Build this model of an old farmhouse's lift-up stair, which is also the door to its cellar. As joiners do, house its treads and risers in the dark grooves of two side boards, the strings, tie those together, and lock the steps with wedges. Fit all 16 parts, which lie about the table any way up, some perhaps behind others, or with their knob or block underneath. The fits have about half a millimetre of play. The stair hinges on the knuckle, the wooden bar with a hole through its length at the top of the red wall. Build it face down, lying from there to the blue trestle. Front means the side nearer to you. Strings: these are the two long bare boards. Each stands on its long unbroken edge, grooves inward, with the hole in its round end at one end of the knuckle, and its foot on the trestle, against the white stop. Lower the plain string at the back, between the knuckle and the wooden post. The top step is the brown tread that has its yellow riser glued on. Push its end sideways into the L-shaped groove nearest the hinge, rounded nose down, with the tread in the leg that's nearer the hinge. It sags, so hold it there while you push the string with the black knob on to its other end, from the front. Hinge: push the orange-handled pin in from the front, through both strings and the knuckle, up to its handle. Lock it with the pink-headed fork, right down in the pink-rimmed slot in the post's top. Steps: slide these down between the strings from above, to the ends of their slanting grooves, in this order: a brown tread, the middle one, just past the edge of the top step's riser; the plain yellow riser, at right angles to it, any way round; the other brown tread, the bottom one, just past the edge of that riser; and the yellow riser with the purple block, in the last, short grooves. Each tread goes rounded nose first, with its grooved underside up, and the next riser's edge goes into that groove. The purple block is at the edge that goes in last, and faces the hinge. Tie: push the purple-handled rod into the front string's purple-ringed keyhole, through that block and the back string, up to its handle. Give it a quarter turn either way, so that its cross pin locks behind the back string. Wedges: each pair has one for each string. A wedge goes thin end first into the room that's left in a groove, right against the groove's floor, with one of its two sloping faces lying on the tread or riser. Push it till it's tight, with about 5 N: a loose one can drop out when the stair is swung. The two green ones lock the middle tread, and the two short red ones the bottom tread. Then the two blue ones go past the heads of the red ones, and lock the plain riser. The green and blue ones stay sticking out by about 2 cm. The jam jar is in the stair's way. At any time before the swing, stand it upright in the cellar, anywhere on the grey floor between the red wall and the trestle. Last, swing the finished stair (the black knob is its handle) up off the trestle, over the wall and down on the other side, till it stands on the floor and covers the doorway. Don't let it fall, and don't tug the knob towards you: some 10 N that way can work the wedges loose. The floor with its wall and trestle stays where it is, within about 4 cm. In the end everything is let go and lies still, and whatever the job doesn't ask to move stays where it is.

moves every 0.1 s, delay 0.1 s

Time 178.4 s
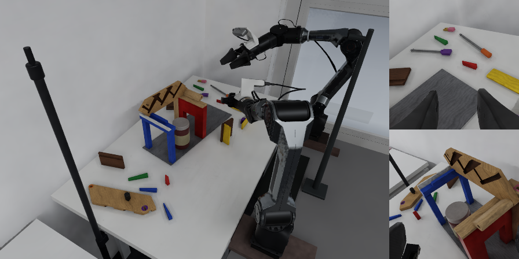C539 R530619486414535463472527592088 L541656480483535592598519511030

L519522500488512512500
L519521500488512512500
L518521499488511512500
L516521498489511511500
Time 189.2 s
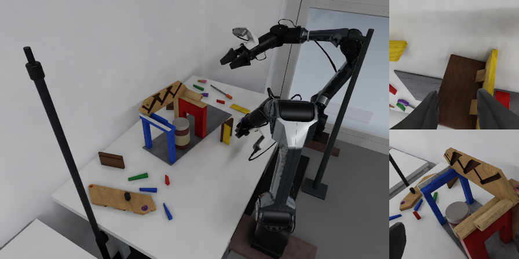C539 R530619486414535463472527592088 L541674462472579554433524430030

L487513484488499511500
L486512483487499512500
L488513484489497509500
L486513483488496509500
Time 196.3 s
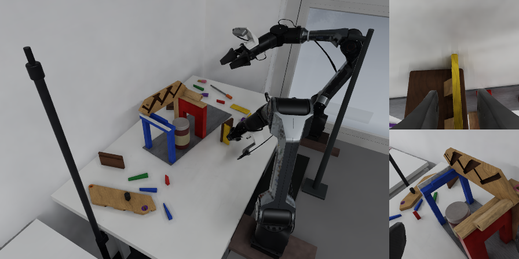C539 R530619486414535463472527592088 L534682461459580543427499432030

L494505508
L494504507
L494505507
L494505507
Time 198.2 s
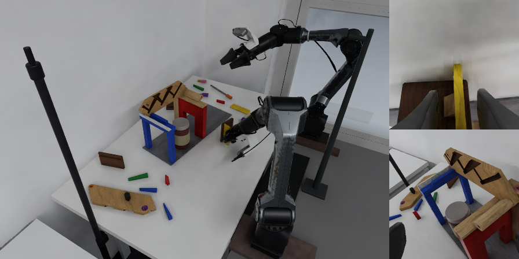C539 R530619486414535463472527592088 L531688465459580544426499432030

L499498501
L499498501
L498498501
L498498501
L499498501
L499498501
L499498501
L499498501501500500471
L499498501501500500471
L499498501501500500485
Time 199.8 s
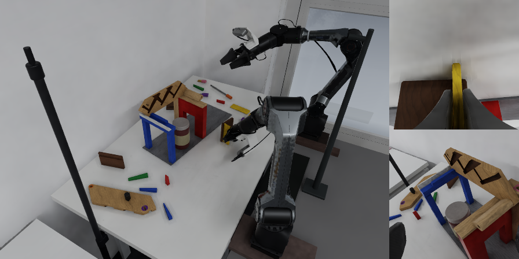C539 R530619486414535463472527592088 L531688465459580544427500432007

L498471499
L497477499
L498485499
L498491499
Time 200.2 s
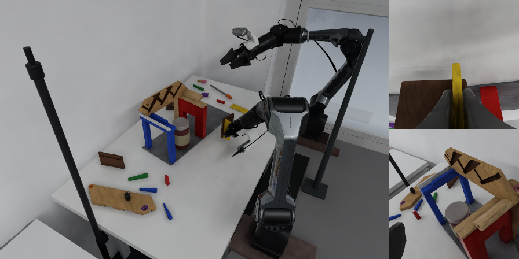C539 R530619486414535463472527592088 L531682465459580544427499432007

L498493500
L498493500
L499493500
L499493500
L499493500
L499493500
L499493500
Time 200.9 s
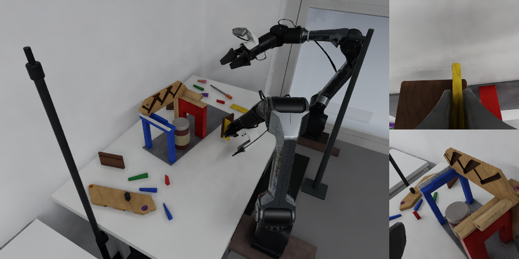C539 R530619486414535463472527592088 L531682465459580544427499432007

L499494500
L499496500
hold
hold
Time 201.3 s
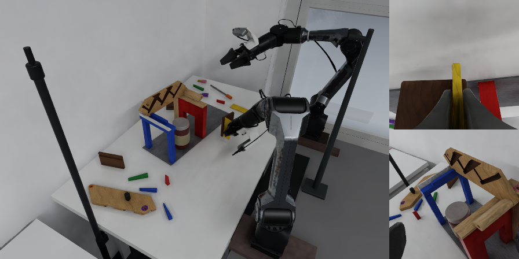C539 R530619486414535463472527592088 L531681465459580544427500432007

hold
R499495497504497502460 L499490507505502501494
R498489494508495504460 L499481513509503502494
R497482491513493506460 L500470520515506503494
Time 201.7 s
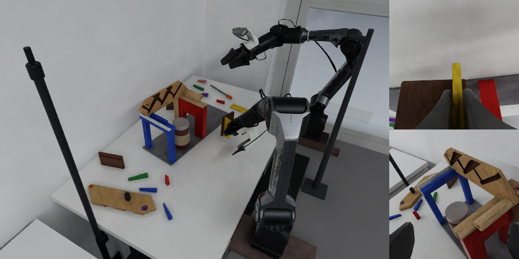C539 R530618486414535463471524592054 L530678466458578546426500432007

R497477487516491508479 L502463524519507503494
R497474484518489509491 L506457526521510502494
R498473483520489509500 L508455524521511501494
R498475485519490509500 L505455519519510499494
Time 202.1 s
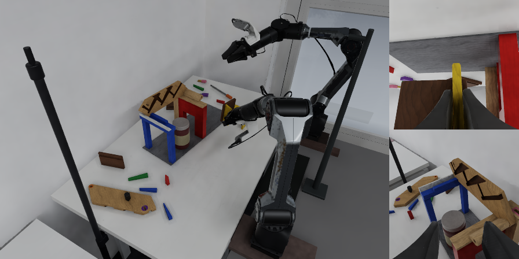C539 R530610482414533460459504591033 L531664474460564566421512440007

R498478487517491508500 L502456515517509497494
R498481490514493507500 L499462510515508497494
R498482491513494507500 L492463506513506496494
R497483492513494507500 L488463503513504495494
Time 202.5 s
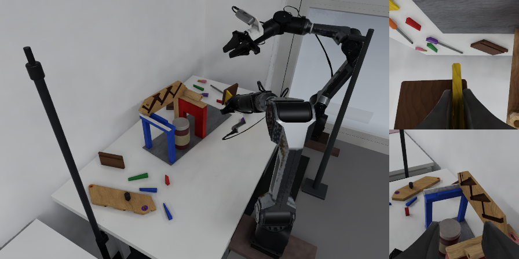C539 R530604478416533458451486586033 L530650478468552579416523451007

R497482492514495507500 L484462501512503494494
R496488495510497505500 L490472501509502495494
R496488495510497505500 L490470500509503495494
R496486495510497506500 L488466499511503495494
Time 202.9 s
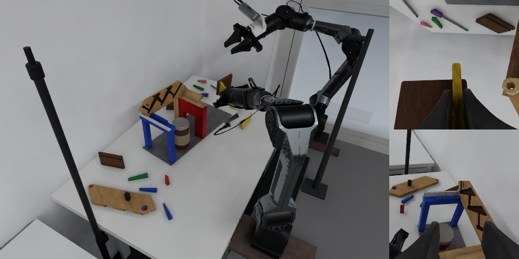C539 R531599476416533457448472580033 L524641477470545584417530454007

R496482494512496507500 L485459498513503495494
R496487496509498506500 L490468500510502496494
R496487497509498506500 L491468498510502496494
R496485497510498507500 L491465496511503497494
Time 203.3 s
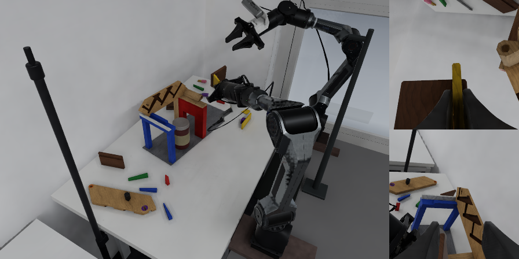C539 R531595474417533456445462574033 L518632475471538588417536457007

R497480496512497508500 L488458494513504497494
R496485497509499506500 L493466497510503497494
R495486498509499507500 L494466496510504498494
R495484498510499508500 L494464493511504497494
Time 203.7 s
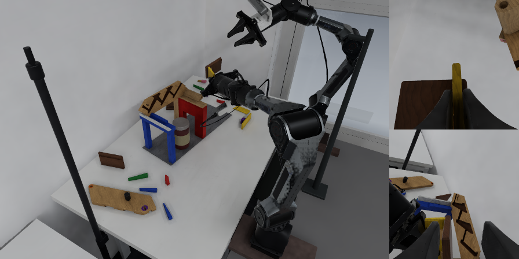C539 R532591471417533455445450566033 L513621472472528592416540462007

R496480497513498509500 L492457490513504497494
R495484499509499507500 L495466493511503497494
R494484498510499508500 L496466492511503498494
R492483497510500508500 L496467491511503498494
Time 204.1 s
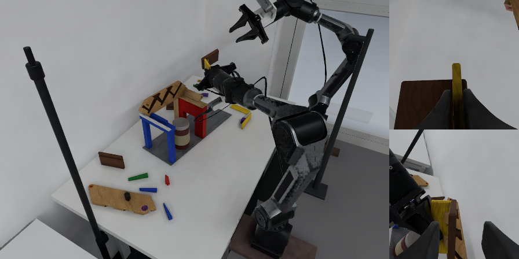C539 R533586469417532455445439557033 L509611468473519594415541467007

R492482496511500509500 L497465491511504498494
R492485499508501508500 L499471494510504497494
R487491500504502506500 L501475495509504497494
R482496500502503504500 L501479496508504497494
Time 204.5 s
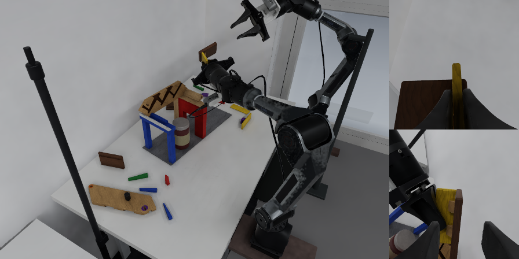C539 R533583467417532455447431549033 L506603464474512596414541471007

R480497501500503504500 L502479496508503497494
R480496503500504504500 L502480497507503497494
R482494504500505505500 L502482498507503496494
R484492504499505505500 L502484499507503496494
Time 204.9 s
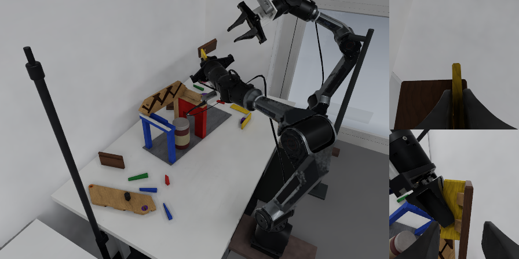C539 R531585465418534454445431547033 L506599462474508596413540473007

R484492504499505505500 L503488501506503495494
R483492504499505505500 L504491503505503495494
R482492503499505505500 L504492503505503494494
R484492504499505505500 L504492503504503494494
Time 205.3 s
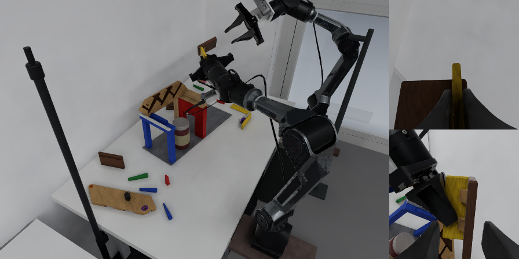C539 R529585464418534454445431547033 L505597461474506596412540474007

R487491505499505505500 L504493504504503494494
R490490506499505505500 L504493504504503494494
R491489507499505505500 L504493504505503495494
R491489507499505505500 L504494504505502494494
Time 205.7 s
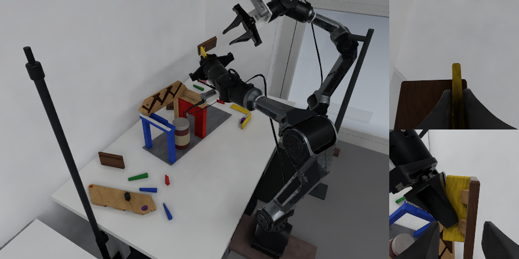C539 R527586464418534454445431547033 L506597461475506597412540474007

R491489507499505506500 L503494504504502495494
R491489507499505505500 L503495503504502494494
R491489507499505505500 L502496503504502494494
R491490506499505505500 L502495503504502494494
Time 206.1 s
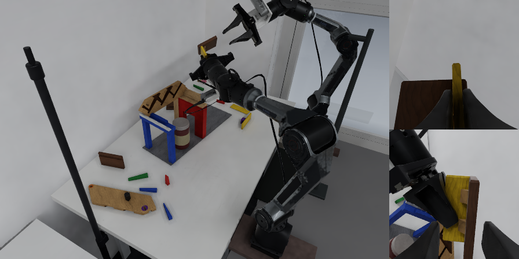C539 R527586464418534454445431547033 L506596461475506597412540474007

R491490506499505505500 L502496503504502494494
R491490507499505505500 L503496504504502494494
R491490507499505505500 L503495504504502494494
R491490507499505505500 L503496504504502494494
R491490506499505505500 L502496503504502494494
R491490506499505505500 L502496503504502494494
R492491506499504504500 L502496503504502494494
R493492505500504504500 L503496504504502494494
R494492505500503504500 L503496504504502494494
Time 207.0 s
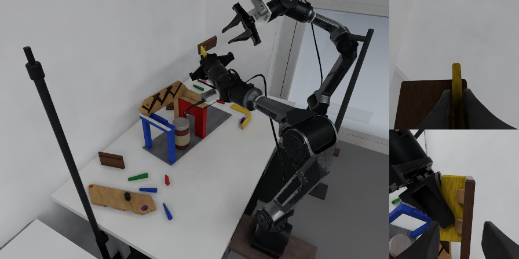C539 R526585464417533455447430548033 L506596461475505597412540474007

R494492505500503504500 L503496504503502494494
R494492505500503504500 L502496503503502494494
R494492504499503504500 L502496503504502494494
R495492504499503504500 L502495503504502494494
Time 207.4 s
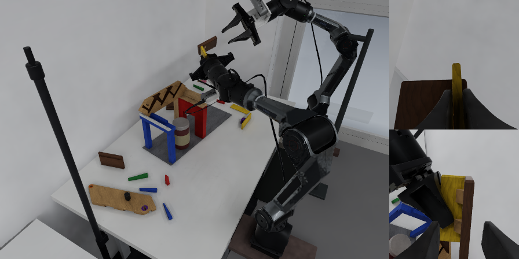C539 R526585464417533455447430548033 L506597461475506597412540474007

R495492504499503504500 L503495504504502495494
R494492504499503504500 L503495504504502494494
R494492504499503504500 L503495504504502494494
R494492504499503504500 L502495503504502494494
R495492504499503504500 L502495503504502494494
R495492504499503504500 L502495503504502494494
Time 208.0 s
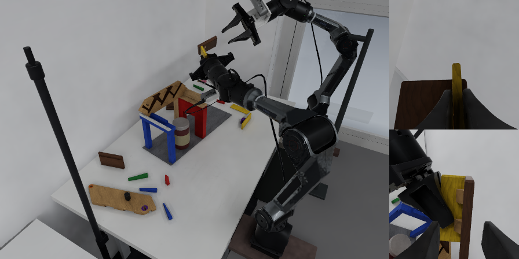C539 R526585464416532455447430548033 L506597461475506597412540474007

R495494503499503503500 L503495504504502494494
R496495502499502502500 L503495504504502494494
R496495502500502502500 L502496503504502495494
R497495503500502502500 L502496503503502495494
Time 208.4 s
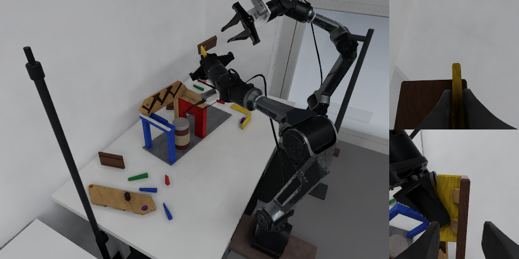C539 R526585465416531456448430549033 L506596461475505597412541475007

R497495503500502502500 L502497503503502496494
R497495503500502502500 L503497503503502496494
R497495502 L503497503502502496494
R497496502 L502498503502502496494
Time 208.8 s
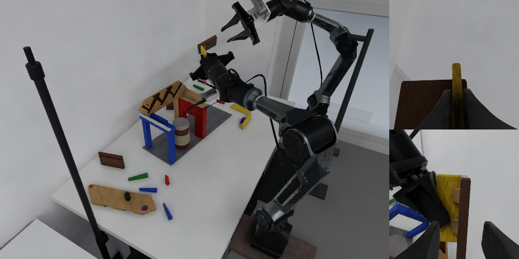C539 R526584465416531456448429549033 L506596461475505597413542475007

R497496503 L502498503502502496494
R497496503 L502497503503502497494
R497496503 L503497503503502497494
R497496503 L502497504502502497494
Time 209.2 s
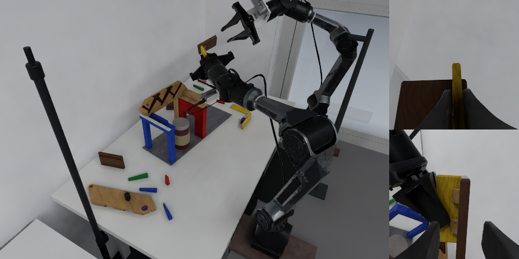C539 R526584465416531456448429549033 L506596461475505597413542475007

R497496503 L502498503502502496494
R497496503 L502498503502502496494
R498497502 L502498503502502496494
R499498501 L502498503502502496494
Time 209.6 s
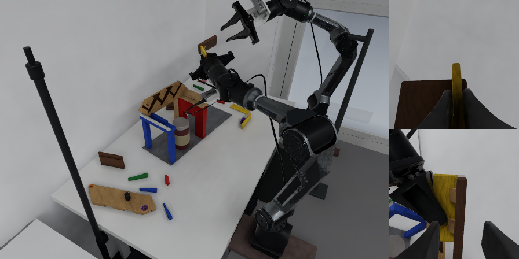C539 R525584465415530457450429549033 L506596461475505597413542475007

L502498504503502496494
L502497504503502496494
L502497503503502497494
L503498503502502496494
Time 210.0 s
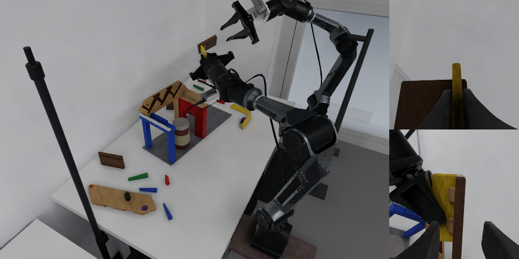C539 R525584465415530457450429549033 L506596461475505597413542475007

L502498504502502496494
L502498504502502496494
L502498503502502496494
L502498503502502496494
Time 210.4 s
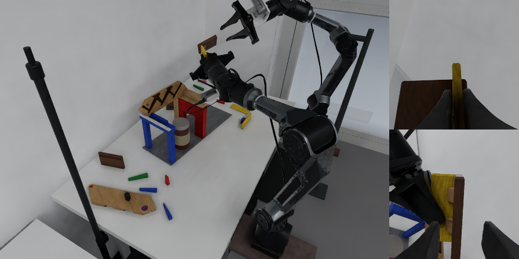C539 R525583465415530457450429549033 L506596461475505597413542475007

L502498504502502496494
L502498504502502496494
L502498503503502496494
L502498503502502496494
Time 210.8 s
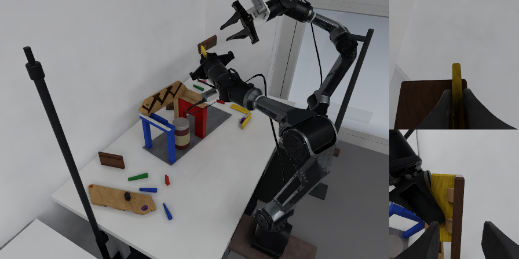C539 R525583465415530457450429549033 L506596461475505597413542476007

L502498503502501497494
L502499503502501496494
L501499503502501497494
L501499503502501496494
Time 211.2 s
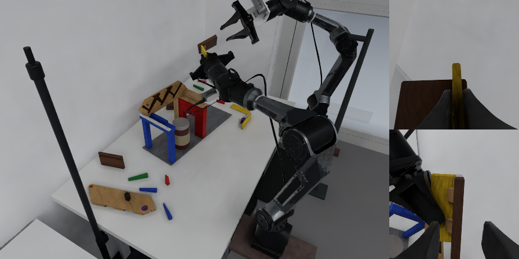C539 R525583465415530457450429549033 L506596461475505597413542476007

R493503497498500501500 L501499503502501496494
R487505494496500502500 L501499503502501496494
R488506495497500501500 L501499503502501496494
R488509494496500500500 L500499503502501496494
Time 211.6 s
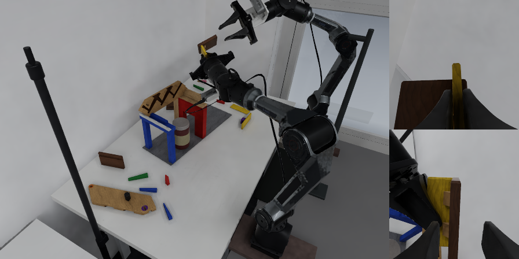C539 R522584464414527457452429551033 L506596461475505597412542476007

R489509494496500500500 L501499503502501496494
R489508493496500501500 L501499503502501496494
R492506495 L501499503502501496494
R494505496 L501499503502501496494
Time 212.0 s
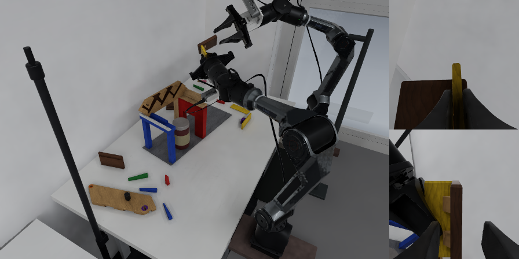C539 R519585463413525457453430554033 L506596461475505597412542476007

R494504495 L501499503502501496494
R495504495 L501499503502501497494
R495503495 L501499503502501497494
R495501496 L501500503
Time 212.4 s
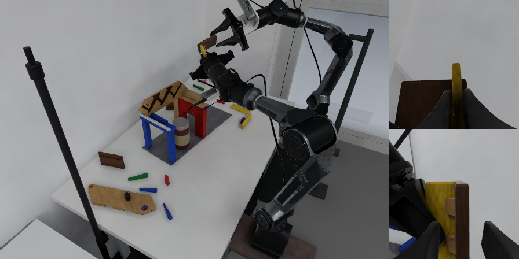C539 R516587461413525457453431555033 L506595461475504597414545476007

R496499497 L501501503
R499498498 L501502503
R501498499 L502502503
R502498499 L502502503
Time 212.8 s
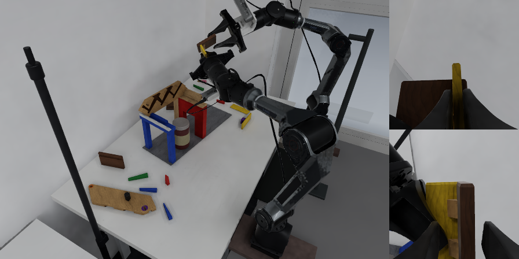C539 R515588461414525457452431555033 L505595461475503597414545476007

R502498499 L501502503
R502498500 L502502503
R503498500 L502502503
R503498500 L502502503
R503498500 L502502503
R503498500 L502502503
R503498500 L502502502
R502498500 L502501502
R502498500
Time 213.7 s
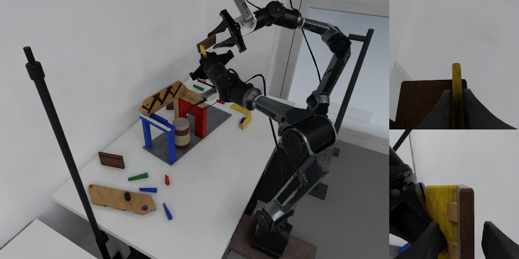C539 R515588461414525457452431555033 L506595462476503597414545477007

R502498500
R502498500
R502497499501499499500
R502496499
R502496499502499497500
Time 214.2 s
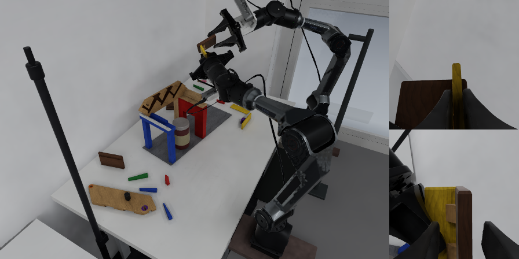C539 R515587461413525457453430554033 L506596462476503597414545477007

R500500500502499496500
R499503500501499496468
R499505500501499497468
R499505500500499498482
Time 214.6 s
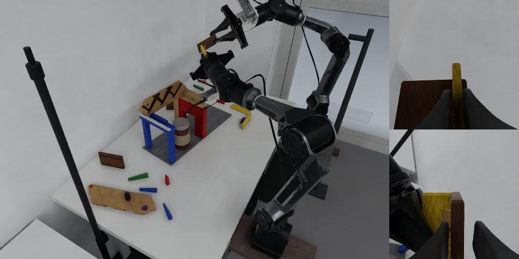C539 R516585460415528456450431552009 L506595462476503597414545477007

R498504501500500499492
R497504502500500499492
R497504502500500499492
R498504502
R498504501
R497504502
R498504502
R498504502
R498504501
R498504502
R498504502
R497504502
R497504502
R498504502
R498504502
R498504501
R497504502 L500500500500500500514
R498504502 L500500499500500500513
R498504502 L500500499500500500509
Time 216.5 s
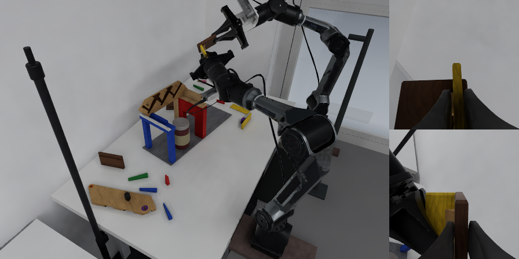C539 R516585460415528456450431552009 L506595462476503597414545477013

R498503502
R498503502
R498502502
R498503502 L500500495
R499502502 L501500490
R499502502 L502501486
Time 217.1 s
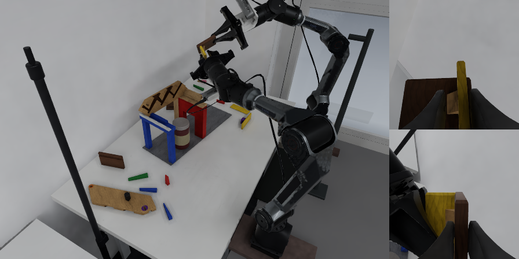C539 R516586460415528456450431552009 L506595462477503597413545478018

R499502502 L501502484
R498501502 L502501482
R498501502 L502501482
R498501502 L501502484
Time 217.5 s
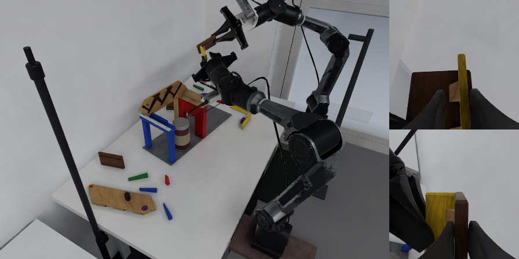C539 R516586460415528455450431552009 L508595456477503597413544478018

R498501502 L500503489
R498501502 L499503491
R498501502 L499503492
R499501502 L499503491
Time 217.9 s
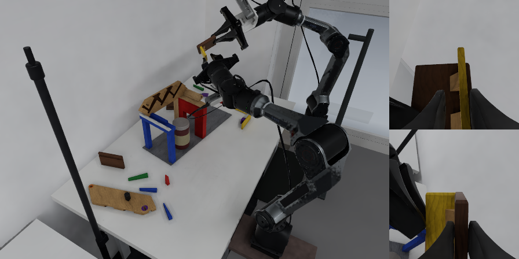C539 R516586460415529455449431552009 L509595453477503597413544478018

R499500502 L500503490
R499500502 L500503490
R499500502 L498504493
L495506496498498498500
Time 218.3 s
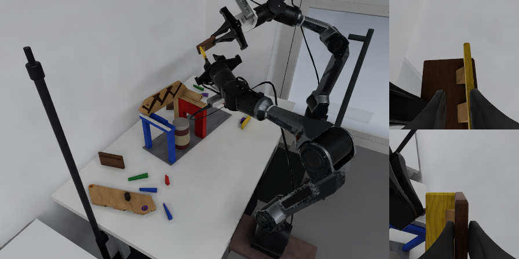C539 R515586460415529455449431552009 L510594451478502598412544480018

L493506498498498498500
L493506499499498497500
L493504499500498497500
L493504499500497497500
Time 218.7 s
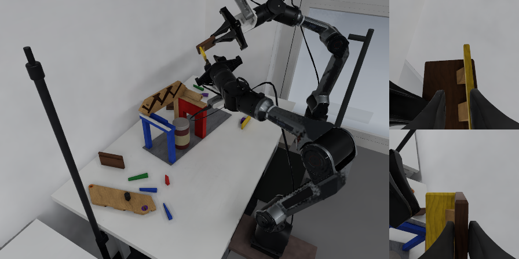C539 R515586460415529456449431552009 L511594451479503598412543480018

L493504499500497497500
L492504499500497497500
L491504498500497497500
L491504498500497497500
L492504499500497497500
L493504499500497497500
L493504499500497497500
L492504499500497497500
L492504499500497497500
L492504499500497497500
L492504499500497497500
L492504499500497497500
L492504499500497498500
L494504499499498498500
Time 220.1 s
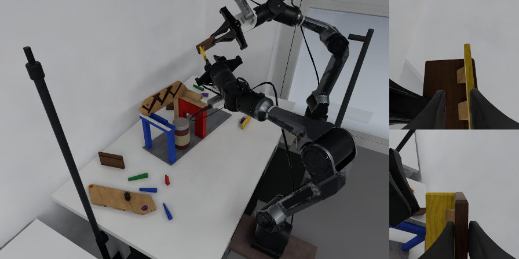C539 R515586460415529456449431552009 L511594450479503598412544480018

L495503500
L496503500
L497502500
L497502500
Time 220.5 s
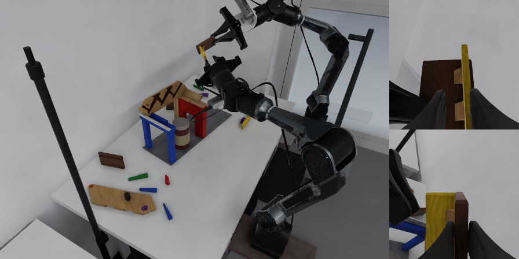C539 R515586460415529456449431552010 L510595450478503598413546479018

L497502501
L497502501
L497502501
L497502500
L497502500
L497502500
L497502501
L497502501
R497505501496502497492 L491499498502496497540
R494510503492503493492 L484497495504493494540
R491516504487505489492 L475496490506489491540
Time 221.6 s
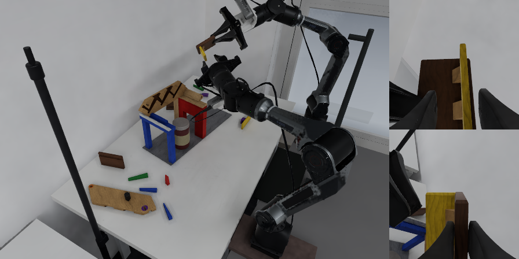C539 R515586460415529456449433554010 L508594449476502597415548478051

R489522506484506487492 L471496487507487489537
R488525506482507485492 L468497484508486487524
R488527506482507484492 L468497482509485486509
R488527506481508484492 L470498480510486485500
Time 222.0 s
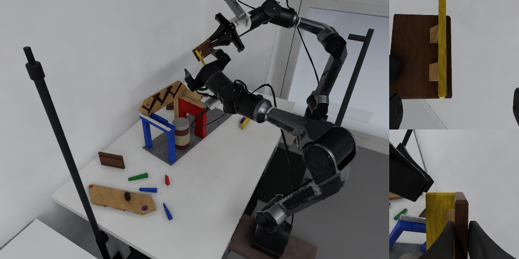C539 R512591462416532457446449567010 L498594445461499592426560469087

R488528506481508484492 L471499479509486485500
R489528507481508484492 L473500478509487486500
R490527507481508484492 L475501478509488486500
R491526506481509484492 L478503477510488486500
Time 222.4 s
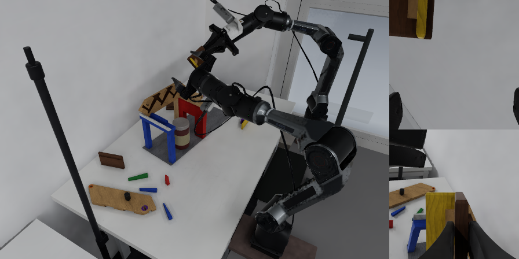C539 R508599464417537458446472580010 L487596437444500583445575463087

R492526505481509484492 L480504477510489486500
R493526505481509484492 L482506477510489486500
R493527507482509485492 L483506478510490486500
R494527507482509485492 L485507479510490487500
